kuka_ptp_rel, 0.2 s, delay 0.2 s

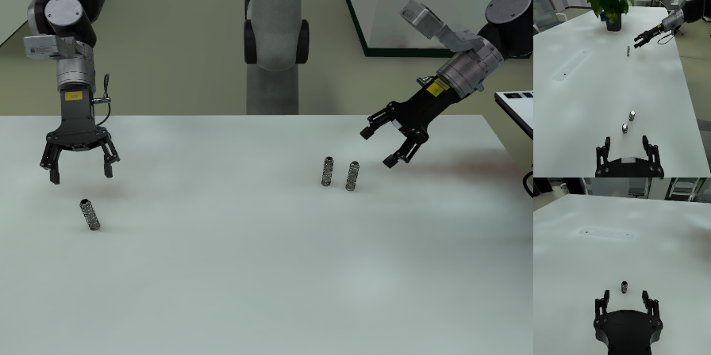R joints -16 36 5 -109 34 34 1, 473 -318 84, 84 14 -53, 17 -99 0, 69. L joints -27 53 39 -94 -22 25 -55, 422 152 88, 20 -69 -70, -96 -28 0, 69. Camera 945 -51 508, -73 3 -68, 3 100 1

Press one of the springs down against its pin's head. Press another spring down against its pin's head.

R: PTP_REL {A1 1.56, A2 -0.19, A3 -1.39, A4 1.36, A5 -0.22, A6 -0.23, A7 -0.30}
R: GRIP(36.0)
L: PTP_REL {A1 -0.33, A2 -1.08, A3 0.50, A4 0.52, A5 0.63, A6 0.21, A7 0.32}
L: GRIP(36.3)
